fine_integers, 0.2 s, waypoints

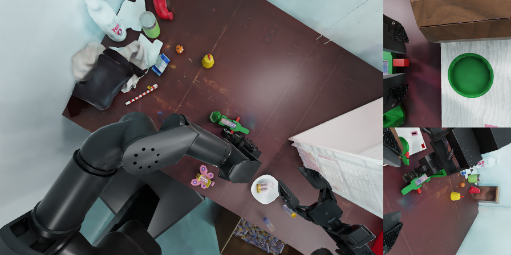R 542 -131 217, 7 87 -48, 100 -8 0, 69. L 500 58 21, 19 17 -97, -44 90 7, 32. Camera 406 224 778, -4 -4 -100, 77 -63 0
54196,-13143,21689,-16384,-15152,-9672,6910,50033,5803,2141,-6463,28429,1791,3222

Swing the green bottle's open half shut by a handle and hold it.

54192,-13132,21701,-16392,-15162,-9675,6882,50072,5661,2175,-6472,28432,1773,127
